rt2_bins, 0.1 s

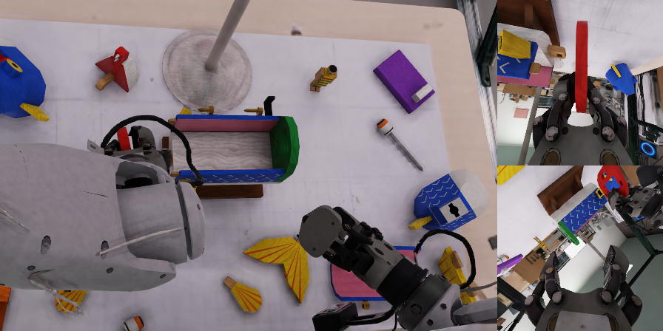R 272 -100 165, 73 57 -38, -22 72 66, 90. L 375 141 117, 56 -1 -83, -14 98 -11, 13. Camera 147 199 852, 26 -28 -92, -8 -96 27

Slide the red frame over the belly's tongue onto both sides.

0 128 128 128 128 128 128 64 131 126 129 133 120 122 255
